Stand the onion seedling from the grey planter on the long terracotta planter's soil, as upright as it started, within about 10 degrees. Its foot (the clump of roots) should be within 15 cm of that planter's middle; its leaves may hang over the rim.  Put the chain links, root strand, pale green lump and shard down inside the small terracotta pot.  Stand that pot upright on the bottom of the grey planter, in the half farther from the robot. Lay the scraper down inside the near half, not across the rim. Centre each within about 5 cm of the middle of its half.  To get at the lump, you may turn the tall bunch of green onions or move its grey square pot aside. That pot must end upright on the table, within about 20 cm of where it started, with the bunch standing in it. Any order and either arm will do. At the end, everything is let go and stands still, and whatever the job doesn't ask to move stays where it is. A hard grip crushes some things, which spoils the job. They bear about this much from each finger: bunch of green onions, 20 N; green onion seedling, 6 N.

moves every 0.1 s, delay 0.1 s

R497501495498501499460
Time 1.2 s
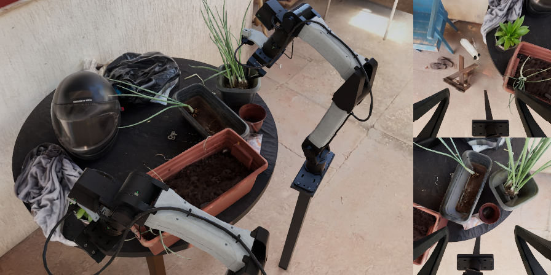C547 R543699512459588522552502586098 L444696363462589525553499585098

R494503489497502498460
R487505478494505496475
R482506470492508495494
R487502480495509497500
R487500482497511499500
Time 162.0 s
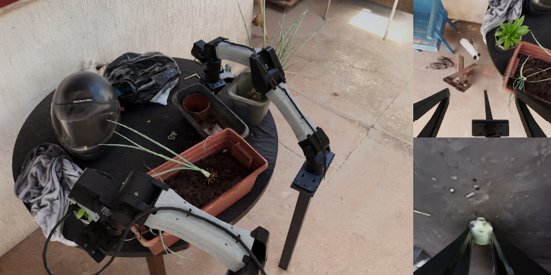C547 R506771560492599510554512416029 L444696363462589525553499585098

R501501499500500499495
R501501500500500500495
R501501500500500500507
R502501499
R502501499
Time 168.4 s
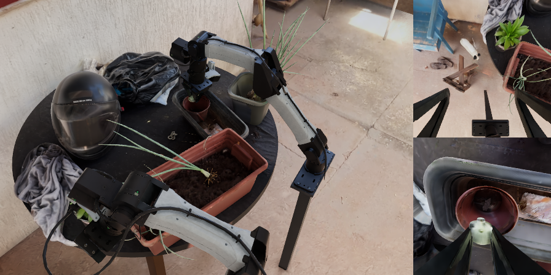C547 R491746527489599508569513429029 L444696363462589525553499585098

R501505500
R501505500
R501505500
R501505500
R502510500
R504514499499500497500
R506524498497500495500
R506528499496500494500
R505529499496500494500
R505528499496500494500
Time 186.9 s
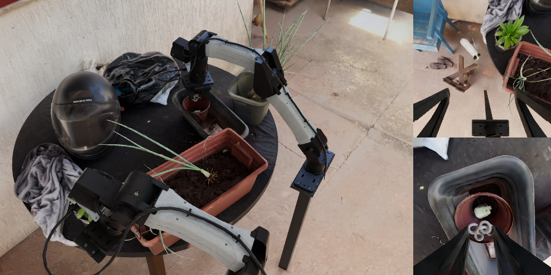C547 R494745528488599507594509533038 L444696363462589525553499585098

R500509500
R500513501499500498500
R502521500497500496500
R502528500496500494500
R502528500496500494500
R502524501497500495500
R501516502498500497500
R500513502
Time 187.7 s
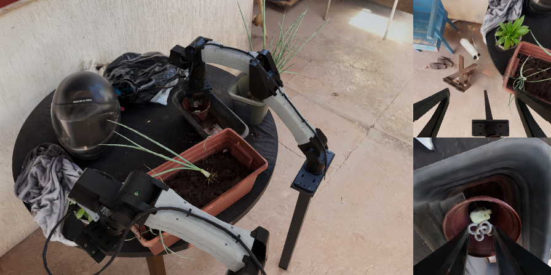C547 R494753528494600503594504534038 L444696363462589525553499585098

R500512502
R502513501498501497500
R502516501498501497500
R501517501498501497500
R502515501498501497500
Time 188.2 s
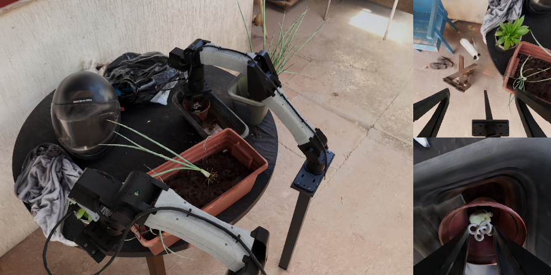C547 R494756528496600502594503534038 L444696363462589525553499585098

R502511501
R501508501
R501505502500501499514
R501505502500501499510
R501504501
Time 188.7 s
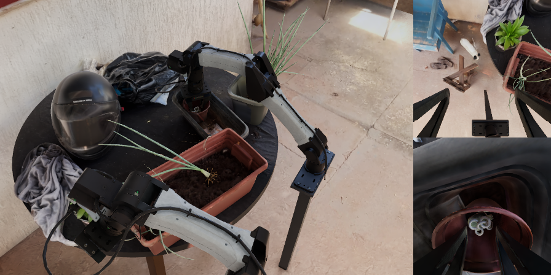C547 R494758528497600501594502534049 L444696363462589525553499585098

R501504501
R501505501
R501504501
R501503500
hold
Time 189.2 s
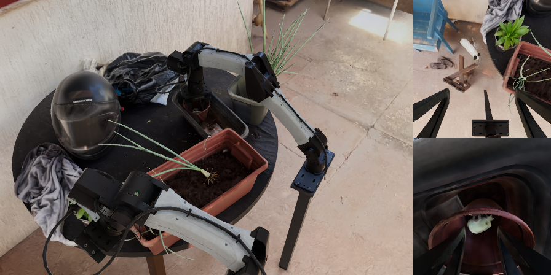C547 R495759528498600501594502533049 L444696363462589525553499585098

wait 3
R500494500501500502500
R500488500501500503500
R501480499502500504500
R501473499503500505500
R501466498504499506495
R501461497505498507495
R501460493504493506494
R501464489504489505494
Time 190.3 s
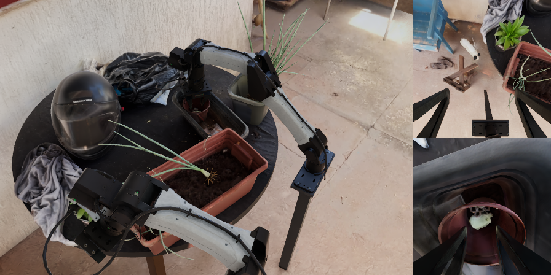C547 R494754529494600503594504534043 L444696363462589525553499585098

R499464484504482504494
R499461480504476504494
R495461472504472504494
R490461468505469505494
R486466462505469505494
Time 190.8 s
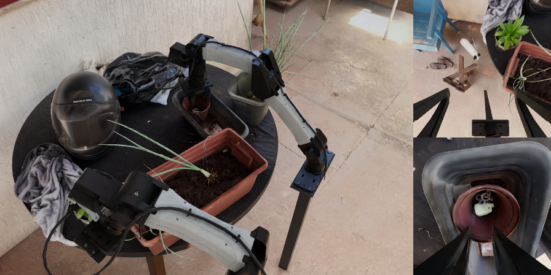C547 R494747525492600503585505552032 L444696363462589525553499585098

R483471458504469505494
R482478456504470504494
R482484456503472503500
R486486463503477503500
R486491464503478503500
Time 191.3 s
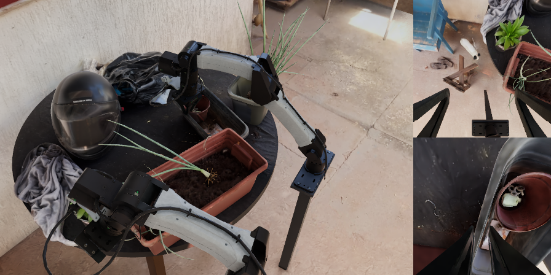C547 R486745508491600502560504580024 L444696363462589525553499585098

R485496464502478502500
R486499466502480502500
R484506465502482501500
R482514466502484501500
R482522464501484500500
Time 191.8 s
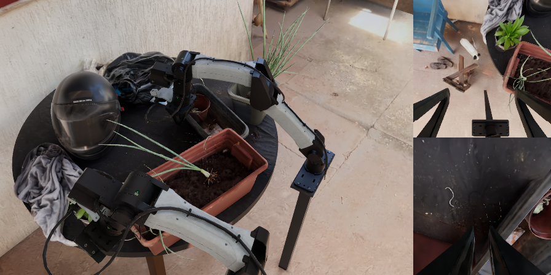C547 R479745496486599502541504591024 L444696363462589525553499585098

R483530465501485498500
R486536466500486496500
R487537470501488496500
R492526478501491498500
R493520482501492499500
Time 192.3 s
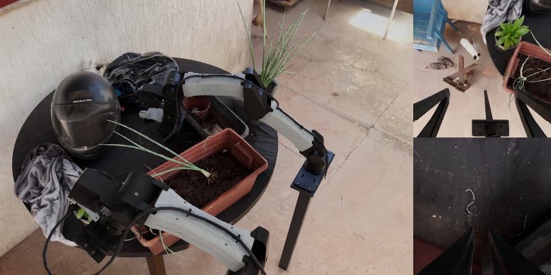C547 R471756485487599500528503596024 L444696363462589525553499585098

R494518484501492498500
R495522484501492497500
R495521485501493498500
R494514488501494499500
R496509491501495500500
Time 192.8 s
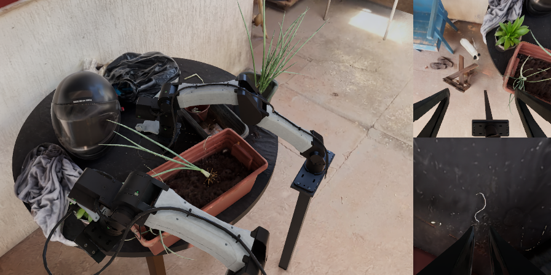C547 R469763481489599500523503597024 L444696363462589525553499585098

R496511493501496499500
R497511493500496499500
R497511492500496499500
R496509492501496499500
R495507492501496500500
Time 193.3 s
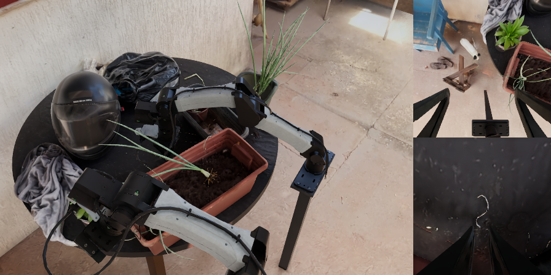C547 R469767481491600499523503597024 L444696363462589525553499585098

R496504492501496500500
R498502493501497500500
R498500494501497500500
R498500494501497500500
R499500494501497500500
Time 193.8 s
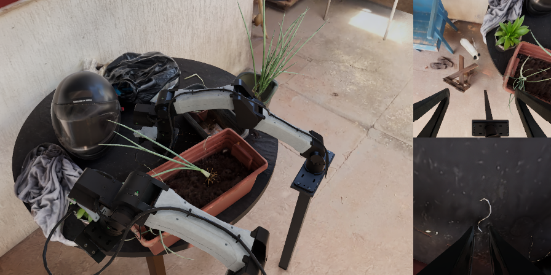C547 R468768480491600499522503597024 L444696363462589525553499585098

R500501494501497500500
R501501495
R501501497
hold
R501501502
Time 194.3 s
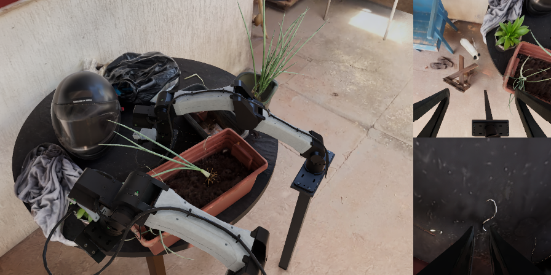C547 R467768478490600499520502598024 L444696363462589525553499585098

R501501501
hold
hold
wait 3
R502505500
R503508500499500499500
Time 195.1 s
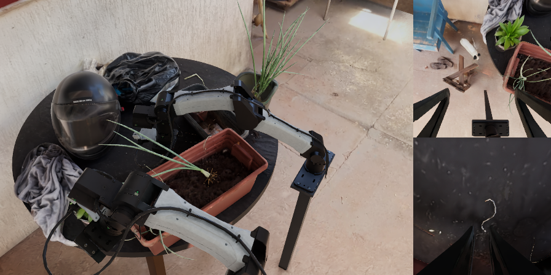C547 R467768479491600500520502598024 L444696363462589525553499585098

R503508500
R499505500499500500500
R499506500
R498507501499500500500
R499508500
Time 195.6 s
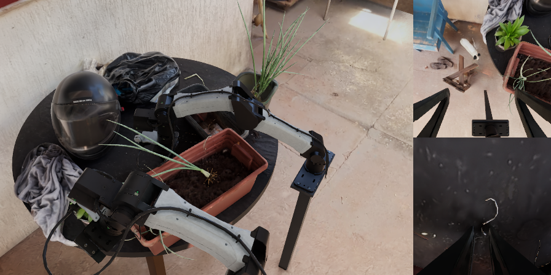C547 R468771479492600500519502598024 L444696363462589525553499585098

R499508500
R499506500
R499506500499500499495
R499506500499500499495
R499506500499500499494
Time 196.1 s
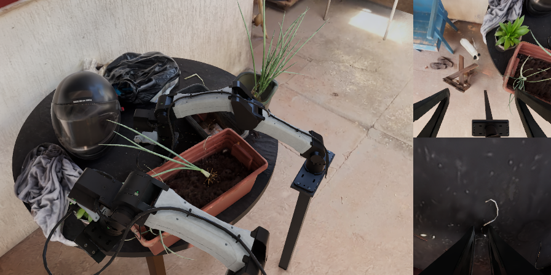C547 R468771479492600500519502598020 L444696363462589525553499585098

R499506500499500499494
R500505500499500499494
R501505500499500499495
R502505500500500499495
R502505500500500499495
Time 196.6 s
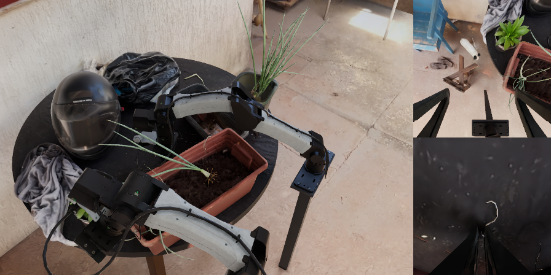C547 R468771479492600500519502598009 L444696363462589525553499585098

R502505500500501499495
R502505500500501499495
R503505500
R503505500
R503505500500501498507
R503505500
R502505500
R502505500
